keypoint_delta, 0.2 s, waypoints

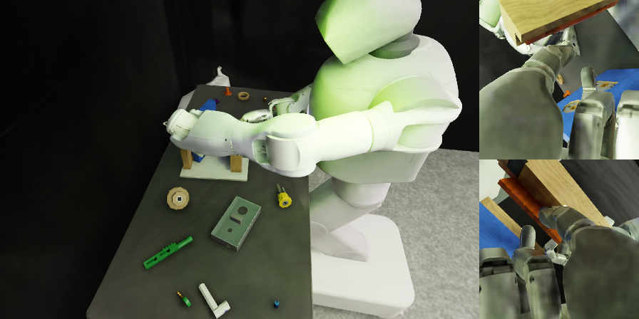R -1 709 796, -50 52 -69, 81 1 -58, 14, tips -48 -79 196, -44 -98 194, -29 -73 101, -9 -76 96, 11 -84 87. L -81 649 741, 66 70 27, -71 47 52, 19, tips -43 82 194, -43 110 193, -23 80 98, -2 81 92, 15 86 84. Camera 826, 0 72 70, 100 0 0

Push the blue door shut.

R506496507496500503504500497t500499500i500501500 L500500500497503502503498497m500500500
